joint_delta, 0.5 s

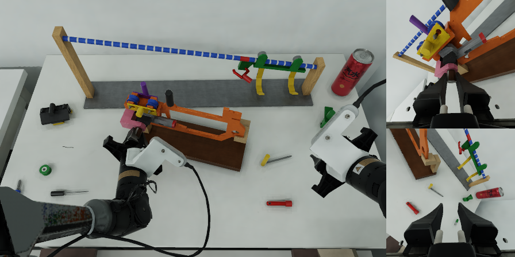R joints 5 52 -32 6 34 -52, 246 -260 175, 66 10 -74, 62 -63 47, 30. L joints -59 98 -30 -76 -60 73, 319 140 113, 93 12 -34, -17 -68 -71, 18. Camera -4 -7 705, 50 2 -87, 1 -100 -1

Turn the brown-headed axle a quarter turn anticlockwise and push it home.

R500500500500500500501 L485494510488490498488
